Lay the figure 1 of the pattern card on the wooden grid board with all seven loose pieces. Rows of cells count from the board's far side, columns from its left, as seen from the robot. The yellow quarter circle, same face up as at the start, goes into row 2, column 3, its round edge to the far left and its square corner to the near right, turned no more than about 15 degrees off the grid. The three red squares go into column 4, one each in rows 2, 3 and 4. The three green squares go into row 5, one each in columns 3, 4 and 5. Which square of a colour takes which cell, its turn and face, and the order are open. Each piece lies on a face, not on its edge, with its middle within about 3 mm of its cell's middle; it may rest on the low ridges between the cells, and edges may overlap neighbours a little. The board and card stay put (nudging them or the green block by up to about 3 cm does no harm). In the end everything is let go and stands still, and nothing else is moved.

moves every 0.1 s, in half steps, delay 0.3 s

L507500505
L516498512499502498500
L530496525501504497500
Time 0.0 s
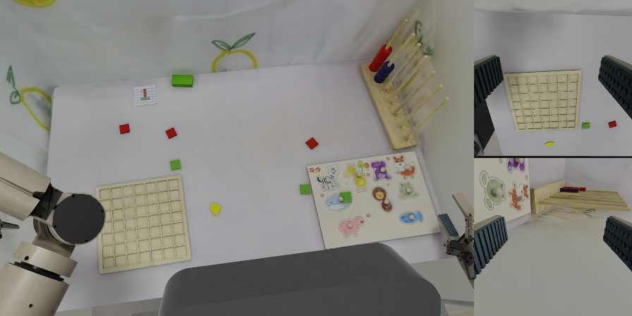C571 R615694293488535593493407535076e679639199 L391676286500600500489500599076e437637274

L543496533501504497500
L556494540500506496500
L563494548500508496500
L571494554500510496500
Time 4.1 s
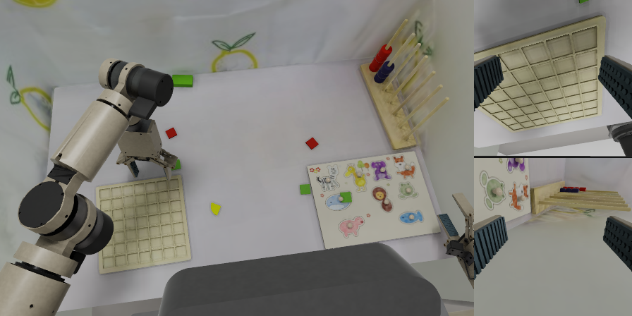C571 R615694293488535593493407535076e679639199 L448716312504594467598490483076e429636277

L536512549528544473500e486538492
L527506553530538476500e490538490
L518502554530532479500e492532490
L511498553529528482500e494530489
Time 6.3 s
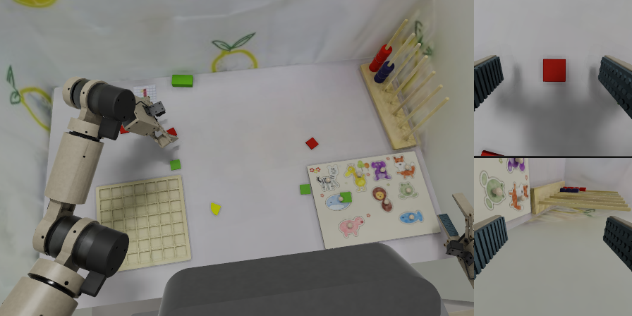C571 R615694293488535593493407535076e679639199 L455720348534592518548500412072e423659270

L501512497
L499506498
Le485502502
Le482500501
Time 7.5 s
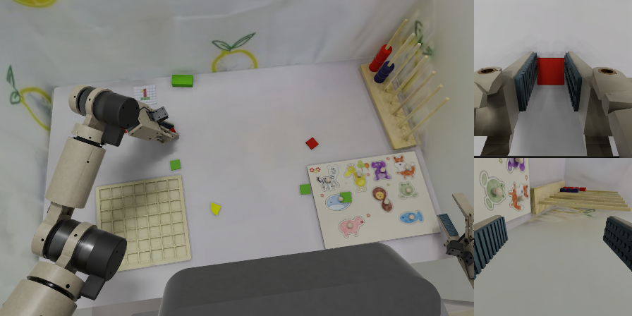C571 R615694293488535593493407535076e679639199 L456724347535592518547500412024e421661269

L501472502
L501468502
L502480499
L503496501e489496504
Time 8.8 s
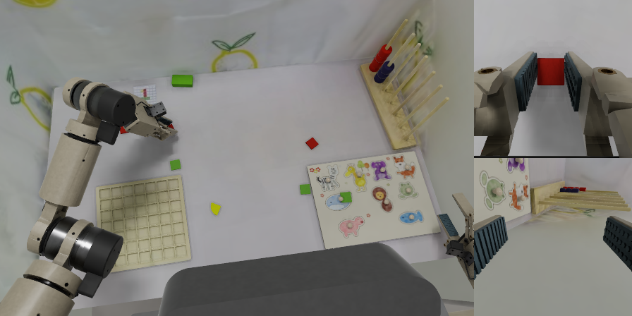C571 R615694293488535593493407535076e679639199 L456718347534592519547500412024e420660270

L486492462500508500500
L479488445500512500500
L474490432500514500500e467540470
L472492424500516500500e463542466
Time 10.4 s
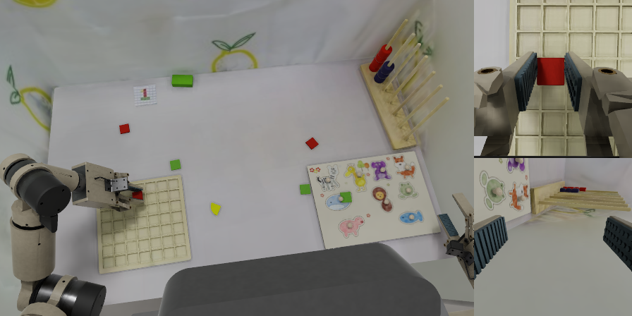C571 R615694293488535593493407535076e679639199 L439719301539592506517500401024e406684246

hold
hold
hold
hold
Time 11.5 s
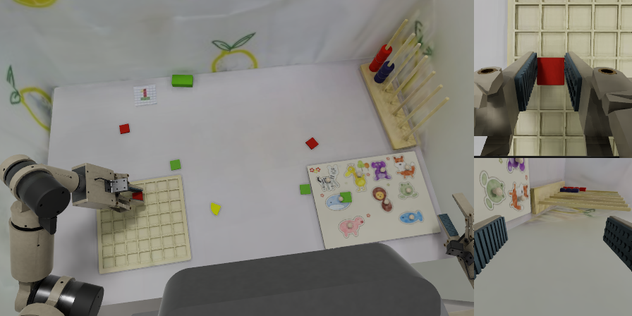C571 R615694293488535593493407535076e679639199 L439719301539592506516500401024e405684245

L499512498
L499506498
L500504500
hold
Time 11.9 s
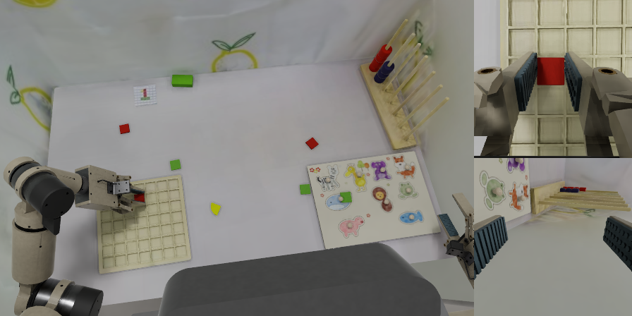C571 R615694293488535593493407535076e679639199 L439722300539592506515500401024e404685244

L500500500501502502514
L500500500501502502513
L500500500500500500509
hold
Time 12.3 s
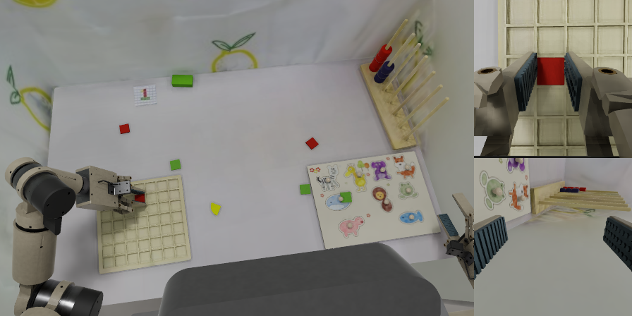C571 R615694293488535593493407535076e679639199 L439723300539592506515500401024e404685243

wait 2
L500492500
L500484500
L499476507500496500510
L498472513500490500510
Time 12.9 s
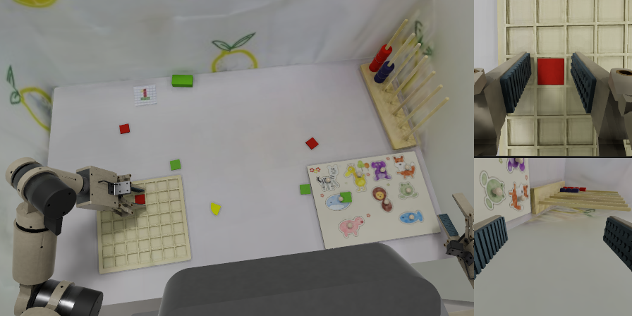C571 R615694293488535593493407535076e679639199 L439722300539592506514500401035e404685244

L493476524500478500507
L489480534500470500500
L488486541500462500500
L486490549498456501500
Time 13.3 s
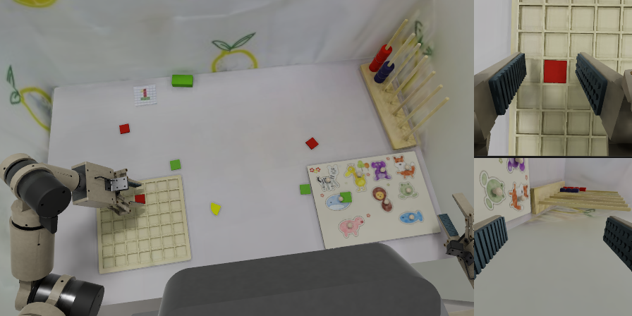C571 R615694293488535593493407535076e679639199 L438718302538592508521500402044e405683246

L484492554498450501500
L483492560499446503500
L480496563499444503500
L479498566498440501500
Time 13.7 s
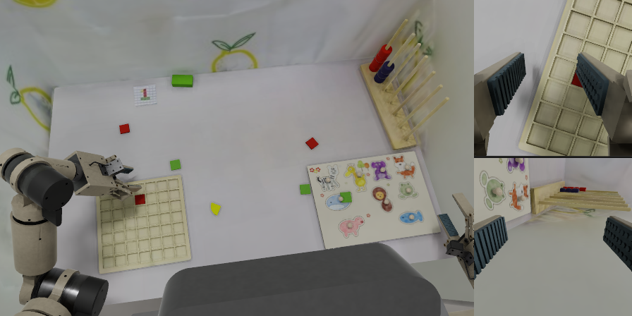C571 R615694293488535593493407535076e679639199 L436715311534593517546499411045e407682249

L481500565498440501500
L481502565500440500500
L482506563498442501500e506478527
L483510560498446501500e501472531
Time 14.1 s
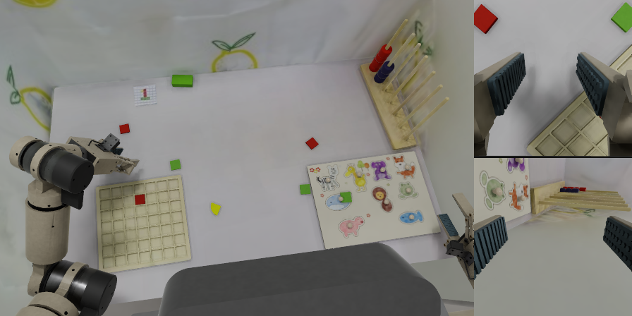C571 R615694293488535593493407535076e679639199 L430714327520593530584500446045e413679253

L480510555498450501500
L484510550497454499500
L487508543500462500500
L490508535500468500500
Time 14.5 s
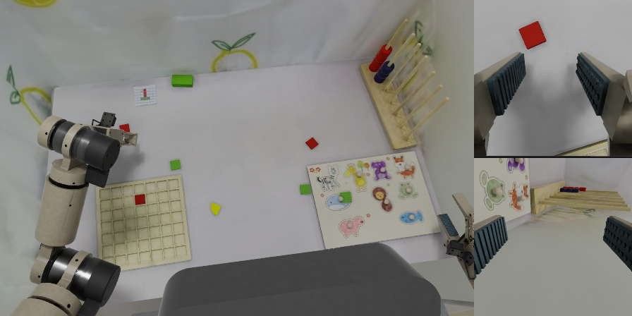C571 R615694293488535593493407535076e679639199 L426716341504594535599500488045e415674259

L492506523500478500500e493478520
L494502515500486500500e487484514
L495502507498494501500
hold
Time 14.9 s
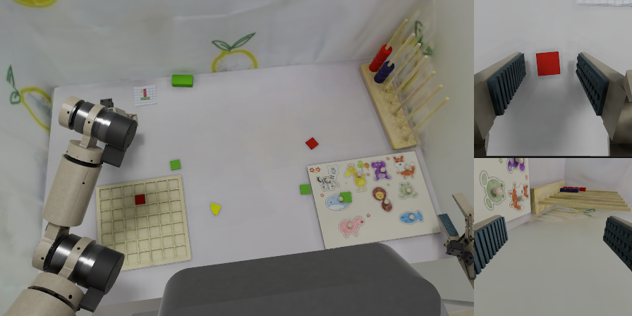C571 R615694293488535593493407535076e679639199 L423718350495594534599500516045e418668264

hold
hold
hold
L497512499500498500500
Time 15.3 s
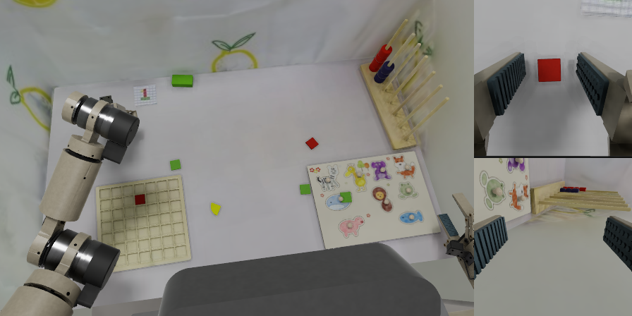C571 R615694293488535593493407535076e679639199 L423718351493594533598500520045e417666266

L497526499500494500500
L497526499
L499522498
L499514498
L497506499e485500502
Le483500502
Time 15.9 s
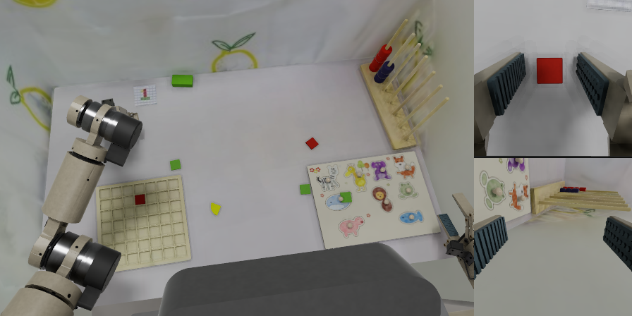C571 R615694293488535593493407535076e679639199 L422722351493594533598500522045e417667265

hold
L500500500500498500474
L500502500500498500474
L500500500500500500483
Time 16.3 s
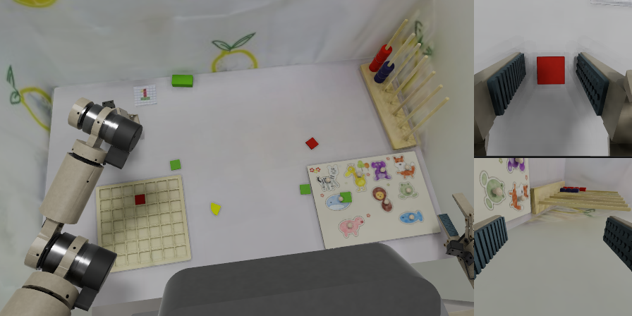C571 R615694293488535593493407535076e679639199 L422724351492594533598500522045e415668265

hold
hold
hold
L500488500500498500506
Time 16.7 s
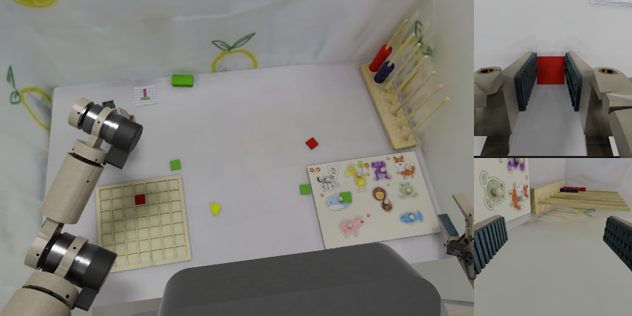C571 R615694293488535593493407535076e679639199 L422724351492594533597500523024e415667265

L500476500
L501470502
L501468502
L501480502e487494505
L501496502e488498502
L497500499
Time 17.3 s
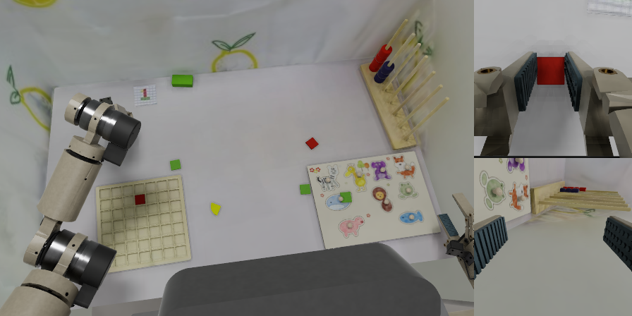C571 R615694293488535593493407535076e679639199 L422720351492594533597500523024e415666266

hold
hold
hold
L504498491
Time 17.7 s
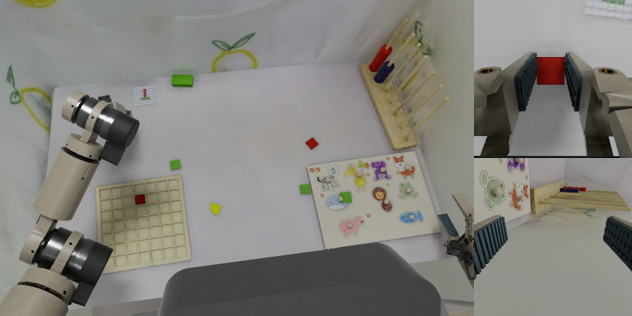C571 R615694293488535593493407535076e679639199 L422718351492594533597500523024e414665267

L505494481
L511492462500502500500
L517490447500504500500
L522492433
L524492420500504500500
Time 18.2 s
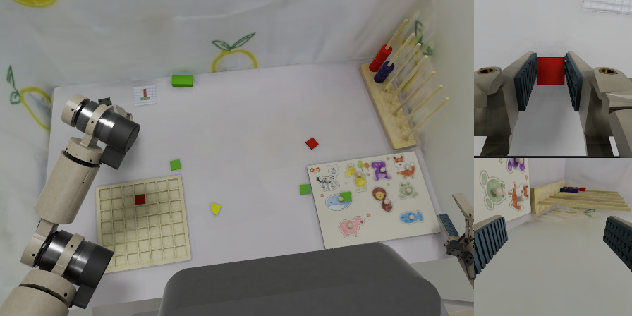C571 R615694293488535593493407535076e679639199 L423717349492594533597500523024e414667266

L528496414500506500500e496540452
L528498409e497538449
L527502408500504500500
L528506407501506497500
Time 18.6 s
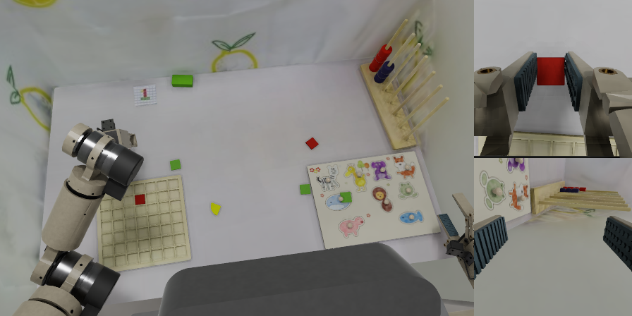C571 R615694293488535593493407535076e679639199 L428714332493594533598500520024e416676256

L527512412
L525514417500504500500
L522514428
L519516439497502499500
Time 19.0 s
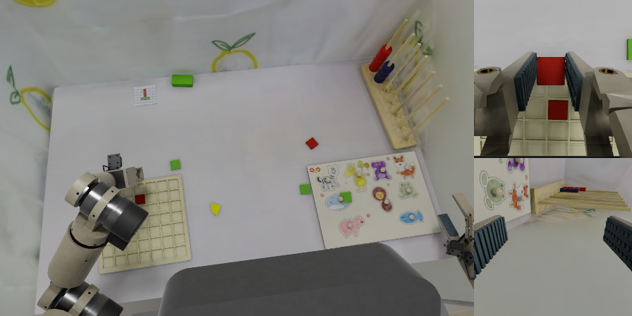C571 R615694293488535593493407535076e679639199 L433715312494594534599500517024e417683244

L513512457e492510473
L508506473500502500500e487506484
L502502487
hold
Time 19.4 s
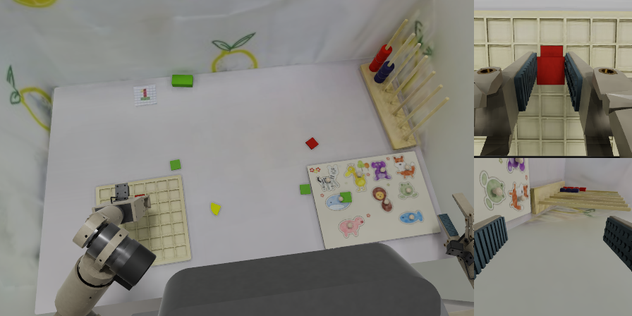C571 R615694293488535593493407535076e679639199 L438718297495594533599500515024e419688233

hold
hold
L498508501
L499518503
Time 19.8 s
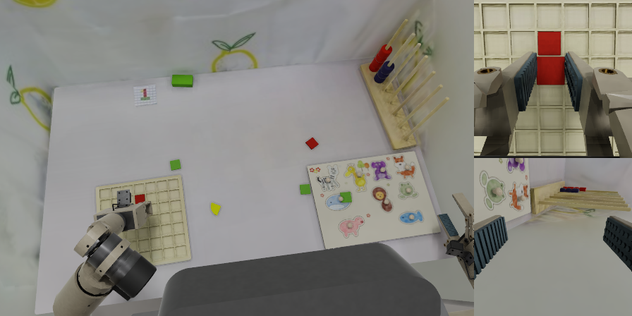C571 R615694293488535593493407535076e679639199 L439718295495594534599500514024e417689231

L498518501
L497516499
L498512501
L500508500
L500504500
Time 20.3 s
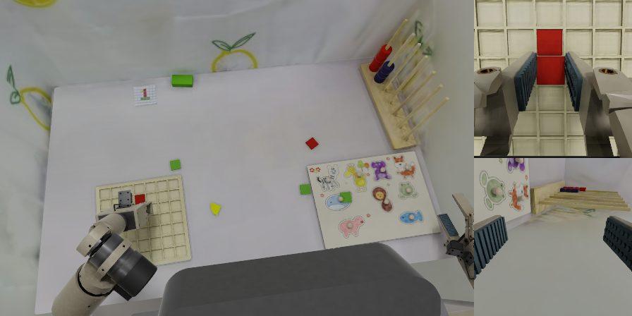C571 R615694293488535593493407535076e679639199 L438721295495594534599500514024e416689229

hold
L500500500500498500514
L500500500500498500513
L500500500500500500509
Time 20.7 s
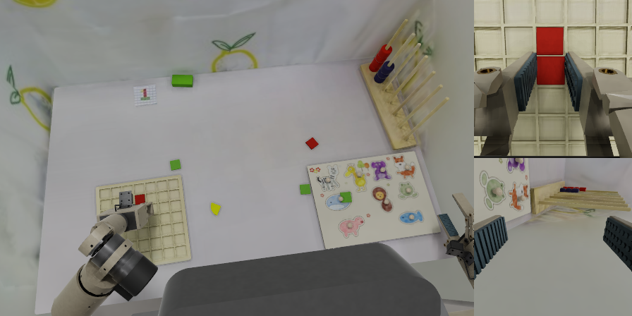C571 R615694293488535593493407535076e679639199 L438723295495594534599500514024e415690228

hold
hold
hold
L500492500
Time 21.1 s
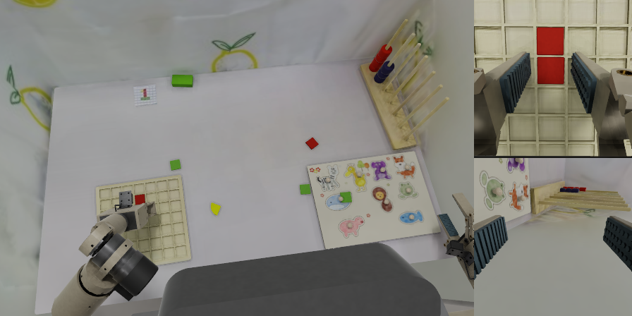C571 R615694293488535593493407535076e679639199 L438723295495594534599500515036e416690229

L500484500
L509474513500498500510
L518468524500498500510
L531470547502498499506
L543476565502496499500
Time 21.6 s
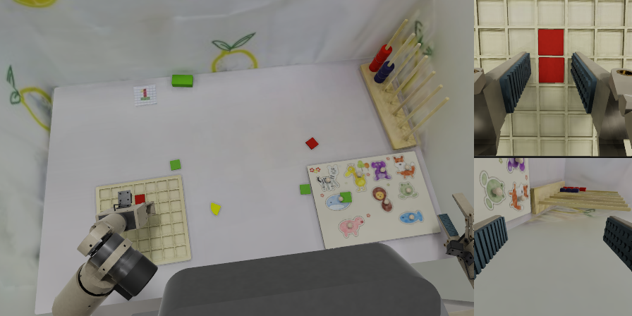C571 R615694293488535593493407535076e679639199 L438721295495594534599500515036e416689229

L550488573500494500500
L552500578e514458567
L548508574500496500500e504460562
L540512569501494502500
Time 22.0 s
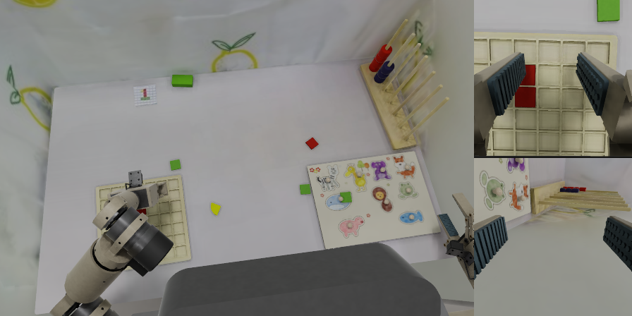C571 R615694293488535593493407535076e679639199 L445715304494594534599500517045e423684240

L532510549
L521508530500498500500
L510506515e489488517
Le483494511
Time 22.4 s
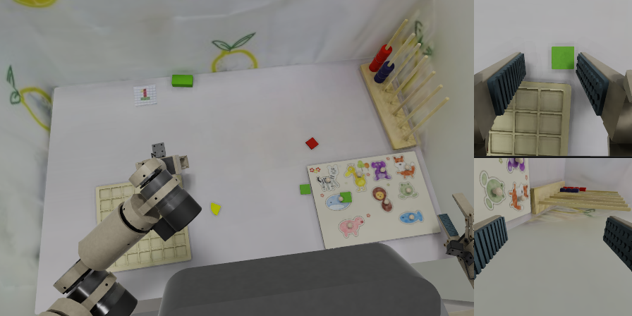C571 R615694293488535593493407535076e679639199 L456717322493594533598500521045e427675253

L496498502
hold
hold
hold
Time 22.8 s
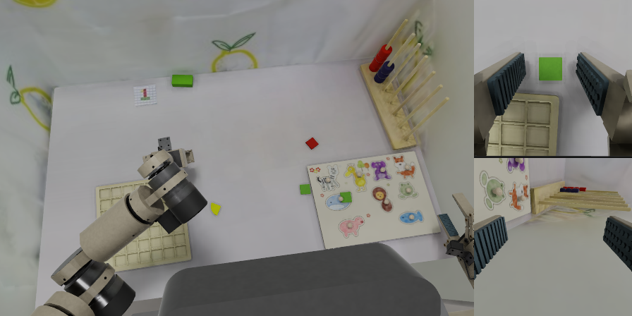C571 R615694293488535593493407535076e679639199 L459718325493594533598500521045e427672256

hold
L498514501
L499526503
L498526501
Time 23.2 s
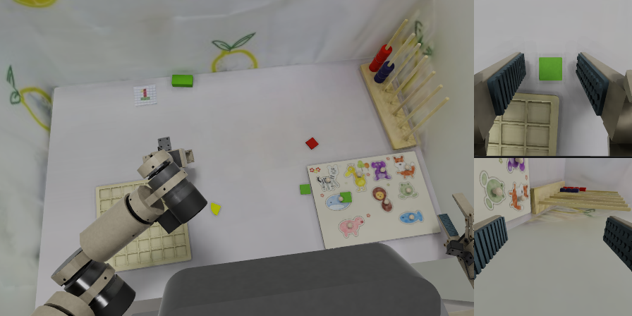C571 R615694293488535593493407535076e679639199 L458718325493594533598500521045e426672256

L498522501e478502505
L500514500e476498511
L496504502
hold
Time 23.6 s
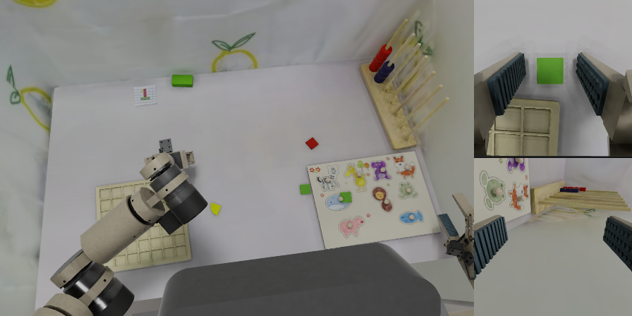C571 R615694293488535593493407535076e679639199 L459723325493594533598500521045e425673255

hold
L500500500500500500475
L500500500500500500475e488498507
L500500500500500500483e488498507
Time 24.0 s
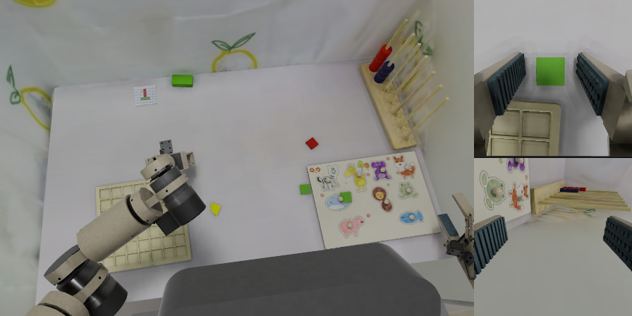C571 R615694293488535593493407535076e679639199 L458724325493594533598500522045e423673256

L498500501500500500495
L501502497500500500495
L502500499500500500495
L500488500500500500505
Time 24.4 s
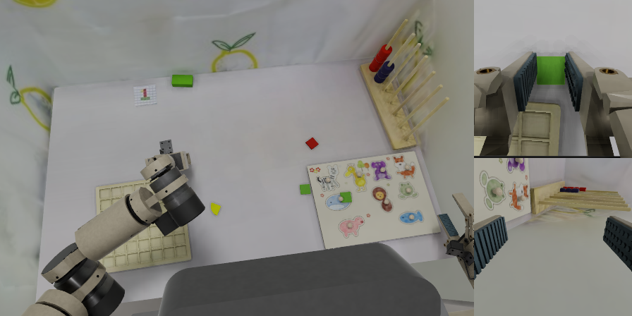C571 R615694293488535593493407535076e679639199 L458724325492594533598500522025e422672257

L500476500
L500470500
L500468500
L503482501e488488516
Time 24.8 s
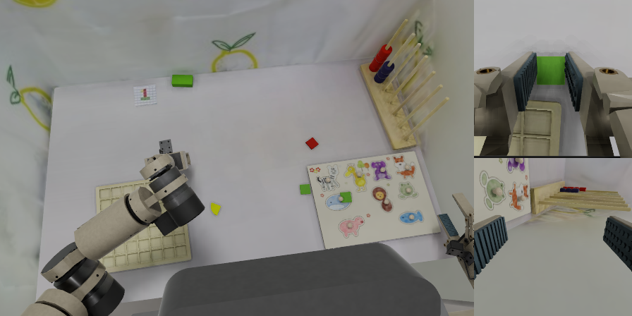C571 R615694293488535593493407535076e679639199 L458723325492594533598501521025e422672258

L503496501e488492511
hold
hold
hold
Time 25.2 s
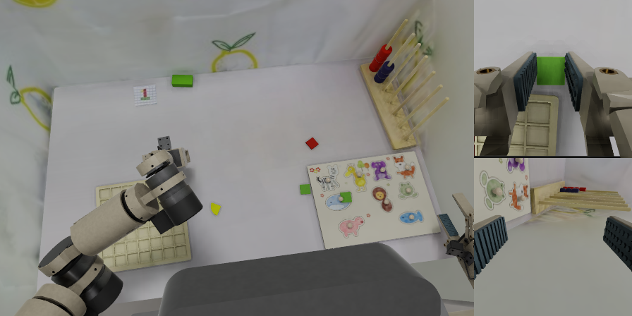C571 R615694293488535593493407535076e679639199 L458718325493594533598500521025e421670260

L502500495500502500500e497506495
L503502480502508499500e500520479
L502506462503512501500e501536461
L497508445503514501500e505546443
L490504432504516498500e506554424
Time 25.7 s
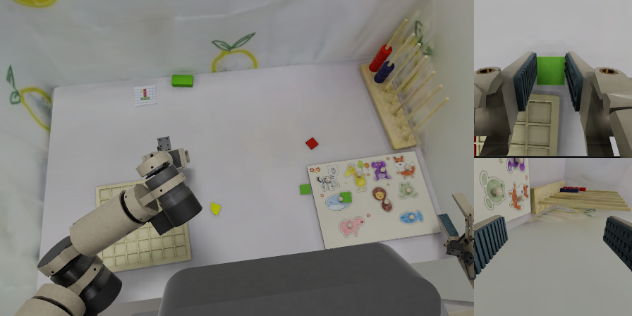C571 R615694293488535593493407535076e679639199 L458718324493594534598500520025e421671259

L477504421504512498500e508554411
L459502413501506497500e508550402
L444500407e510542398
L433502404497496499500e510532398
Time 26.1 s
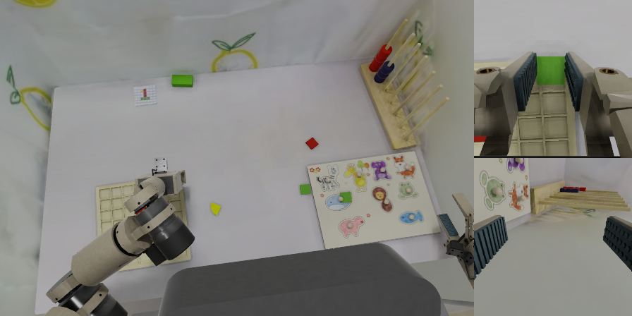C571 R615694293488535593493407535076e679639199 L457718314496593537600500510025e422680248

L432504405496490500500e510522406
L436506414493490499500e508514420
L448506431493492499500e506506440
L471502459496496500500e503502464
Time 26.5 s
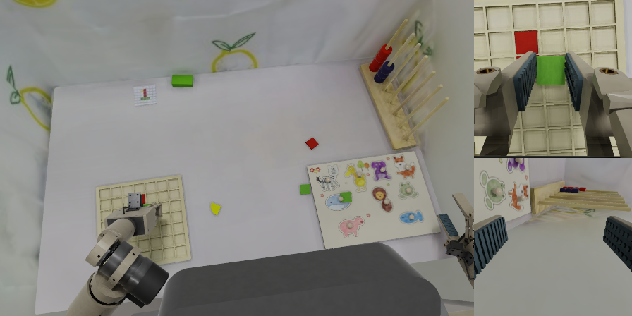C571 R615694293488535593493407535076e679639199 L445717294497593538600499509025e424689226

L492500486e499500487
L499500498
hold
hold
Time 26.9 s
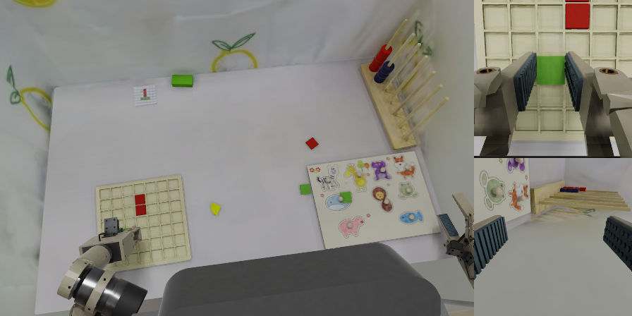C571 R615694293488535593493407535076e679639199 L433718280495594533599500515025e425691213

hold
L500508500
L501516502
L500518500
L499518498
L499512498
